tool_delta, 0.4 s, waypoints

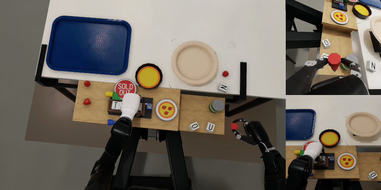R 394 1114 108, -69 68 24, 8 -27 96, 26, tips 0 102 182, 1 142 180, -8 100 123, -30 101 120, -51 110 120. L -17 1182 208, 39 92 3, 9 -7 99, 42, tips 12 104 185, 12 160 185, 14 106 127, 37 110 123, 59 116 121. Camera 1233, 0 98 22, 100 0 0

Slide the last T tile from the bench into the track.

R500499500500500500484t500499500i500499500r500500500 L484503507503514500506i500499500r500500500
